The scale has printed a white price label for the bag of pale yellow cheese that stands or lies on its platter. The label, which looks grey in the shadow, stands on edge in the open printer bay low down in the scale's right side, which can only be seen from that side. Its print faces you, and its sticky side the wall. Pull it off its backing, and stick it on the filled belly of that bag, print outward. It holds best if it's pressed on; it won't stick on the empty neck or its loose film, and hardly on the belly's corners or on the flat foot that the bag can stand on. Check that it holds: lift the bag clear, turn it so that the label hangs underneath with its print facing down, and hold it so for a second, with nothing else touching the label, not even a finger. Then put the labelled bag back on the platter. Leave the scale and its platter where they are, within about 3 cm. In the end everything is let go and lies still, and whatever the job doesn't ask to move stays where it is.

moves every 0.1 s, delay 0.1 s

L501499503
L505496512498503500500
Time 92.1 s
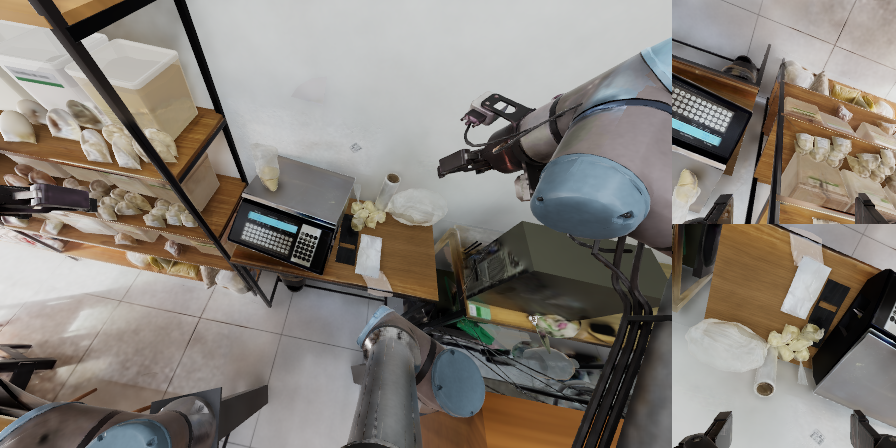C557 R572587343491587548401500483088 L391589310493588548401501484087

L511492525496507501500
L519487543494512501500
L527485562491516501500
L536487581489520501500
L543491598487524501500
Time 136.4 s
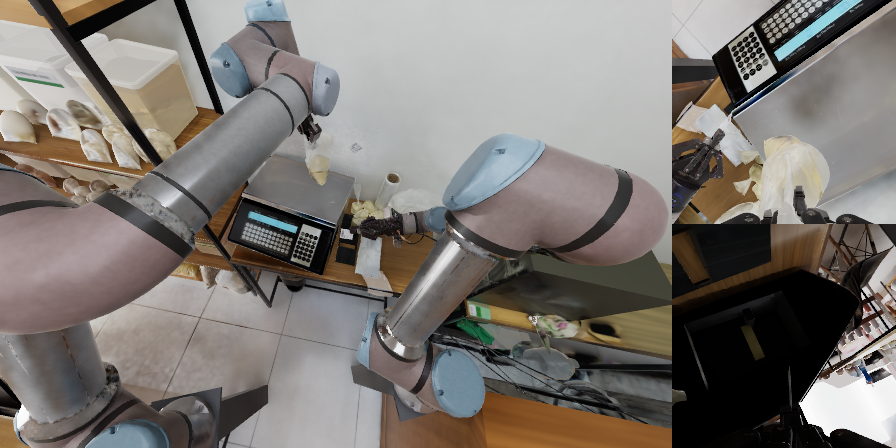C557 R527678358404529501485456411001 L492616391529596500443518580002

R504479501 L495502493496491493498
R505477501 L495502493496490493498
R505476502 L494502492496490493498
R504481501 L495501494497492494498
R503481502 L495501494496491494498
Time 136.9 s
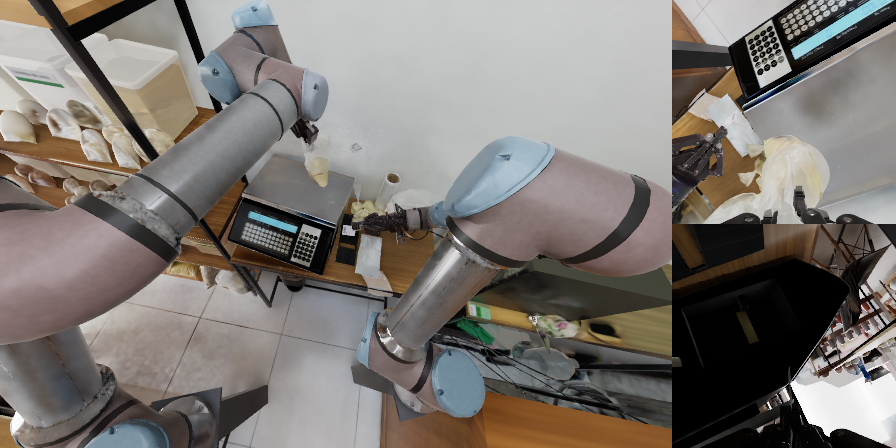C557 R528671358404529501485456411001 L490617389536593499437525573002

R503480502 L495501494496491494498
R502479502 L495502493496490493498
R503477502500499501499 L495502493496490493498
R502476502 L495502492496490492498
R502475503 L495502492496489492497
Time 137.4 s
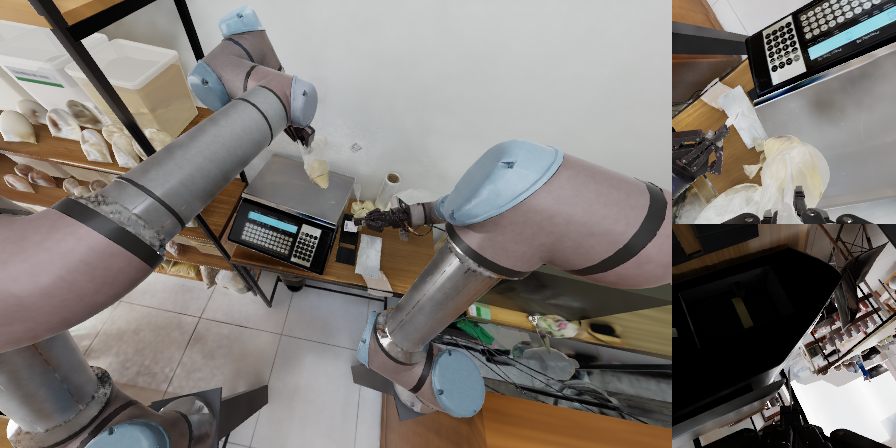C557 R529665359404529501486456411001 L489618387542591499432532566002

R501475503500498501499 L494502492496489492498
R500475503500498502499 L494502492495489492498
R499475503500497502499 L494502492495489492498
R498476503500497502499 L494502492495489492498
R497476504500497502499 L494502492496489492498
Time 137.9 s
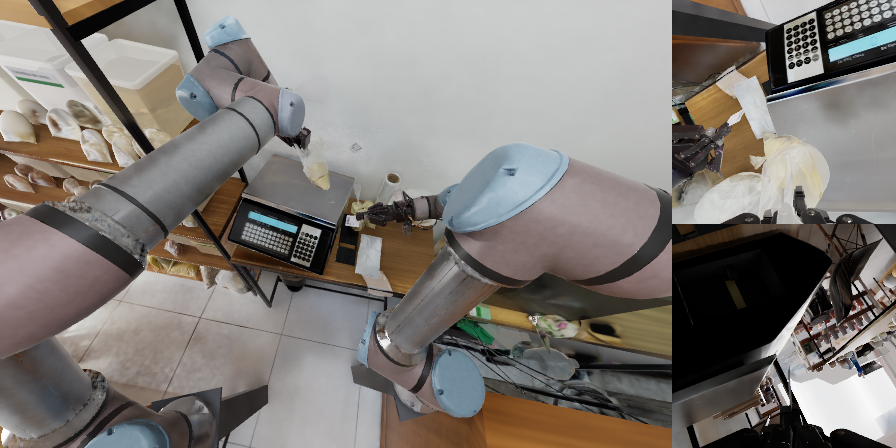C557 R530658360404527499488455411001 L487619384549587500428541556002

R496477504499496502499 L494501492496489492498
R495476505499496503499 L494501492496489492498
R494476505499496503499 L494502492495489492498
R494477505499496503499 L495502493495489493498
R493478505499496503499 L495502493495489493497
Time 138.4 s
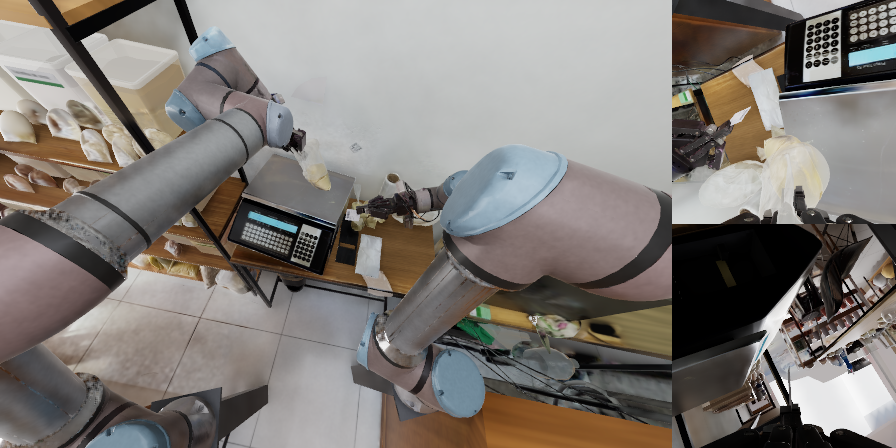C557 R529651361403525496492455411001 L486619382556583502426549546002

R493478505499495504499 L495502493496489493498
R492478506499495504499 L494502492496489492498
R491478506499494504499 L494502492496489492498
R491478506499494504499 L494502492496490492498
R490479506499494505499 L494502492495490492498
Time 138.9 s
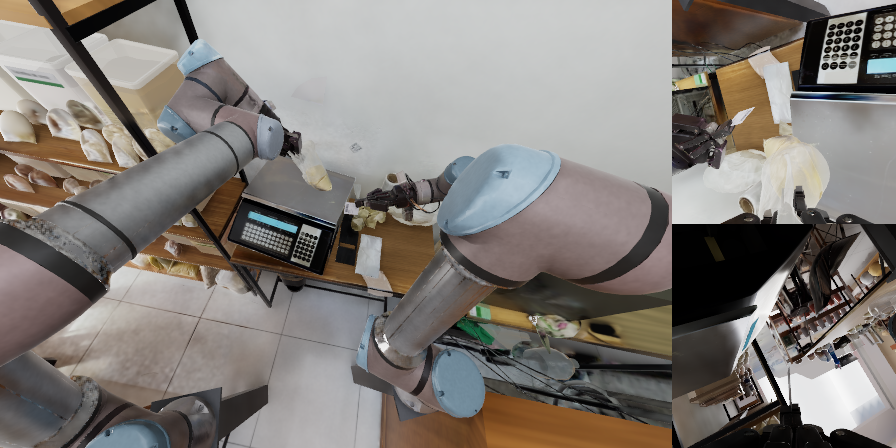C557 R527644363403521491498454411001 L484620380562579505425557535002

R490479507498494505499 L494501492495490492498
R489479507498494505499 L494501492495489492498
R489479507498493505499 L494501493496489493498
R489479507498493505499 L494502493496489493498
R491484505499495504499 L495501494497492494498
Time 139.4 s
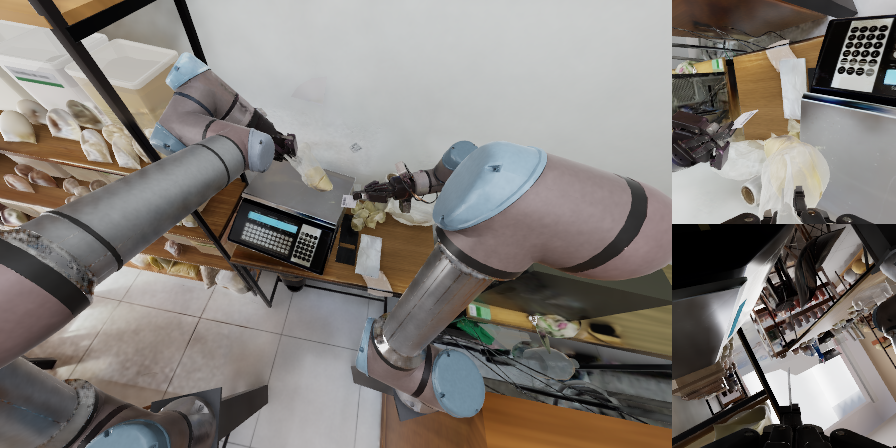C557 R524637365403516484506453412001 L482621378567574508427564524002

R490484506499495504499 L495501494497492494497
R490484506499495504499 L495501494496491494498
R489483506499494504499 L495502493496490493498
R488482507499494504499 L495502493496490493498
R488481507499494504499 L495502492496490492497
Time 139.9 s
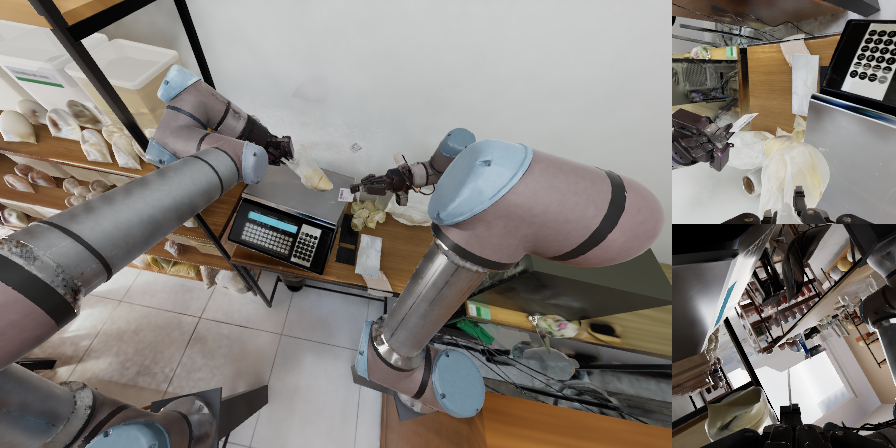C557 R521632367403512479513453413001 L481621376571570511429569514002

R486482507498494504499 L494502492496489492497
R485483507498494504499 L494502492495489492498
R483484507498494504499 L493502492495488492498
R483484507499495504499 L493502491495488491497
R484486506499495504499 L494502492496489492498
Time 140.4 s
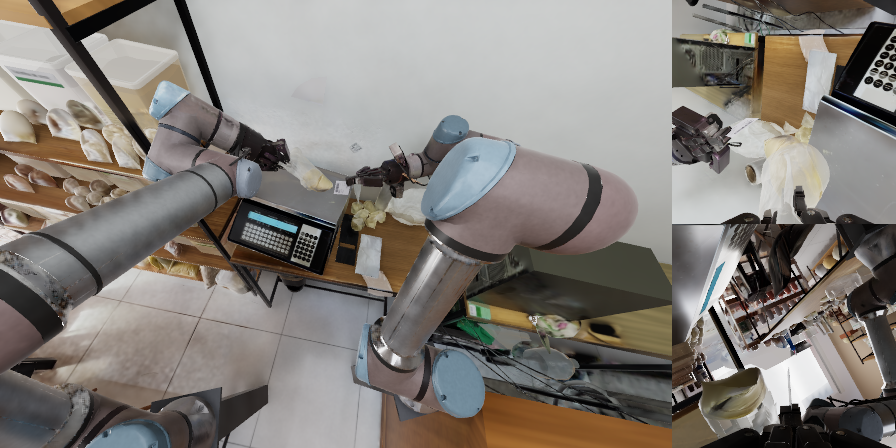C557 R517626369404508473521452415001 L479622374574565516434575503002

R485487506499496504499 L494502492496490492497
R485487506499496504499 L494502493496490493498
R485488506499496503499 L494501493496490493497
R485488506499496503499 L495501493496491493498
R486489505499496503499 L495501493496491494497
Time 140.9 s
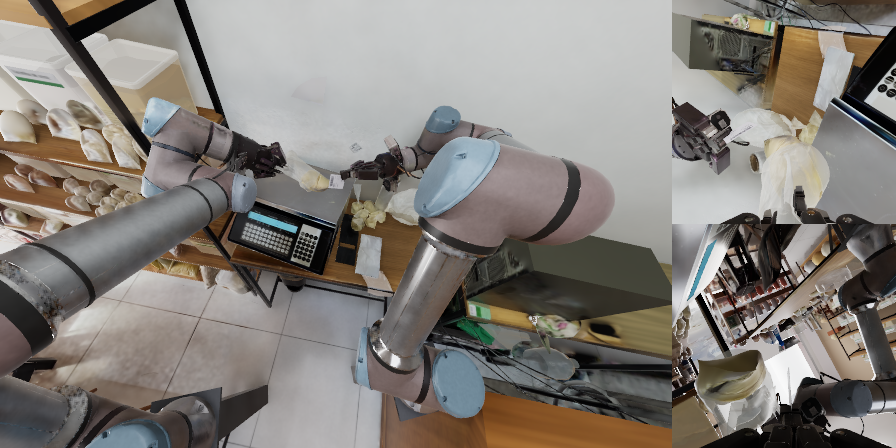C557 R513622371405504468526452416001 L477623372577560522440580492002

R487490505499497502499 L495501494496492494497
R490493504499498502499 L496501495497494496497
R490496503 L497501496498495496498
R490499503 L497501497498495496497
R490500503 L497500497498495496497
